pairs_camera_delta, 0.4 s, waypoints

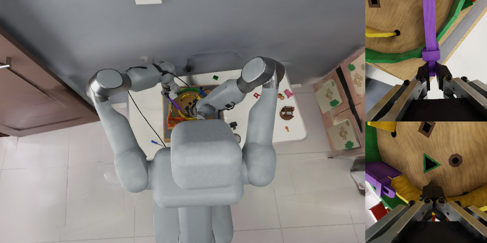R 23 -45 1284, -32 13 94, 84 51 21, 0. L -89 -158 1285, -3 27 96, -77 60 -20, 10. Camera 1316, 0 -31 -95

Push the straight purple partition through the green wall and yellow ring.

R: position x=+1 y=+2 z=+3 rotation rx=-0.1 ry=+0.1 rz=-0.1 | L: position x=+2 y=+1 z=-1 rotation rx=+0.0 ry=+0.1 rz=+0.0 grip=+17
